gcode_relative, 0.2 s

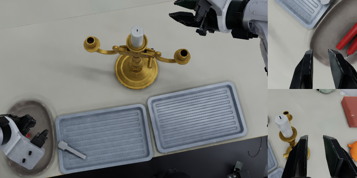R 403 -82 265, 49 72 -50, 82 -57 -1, 22. L 272 261 91, 19 -28 -94, -56 76 -33, 21. Camera 142 50 822, 22 -4 -97, -19 -98 0

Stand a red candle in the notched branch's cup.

T1 G91 G1 X0.0 Y-0.2 Z0.3 A0.0 B0.0 C0.0 S22.8
T2 G91 G1 X-4.6 Y16.1 Z-7.9 A7.3 B-1.3 C-3.2 S21.4
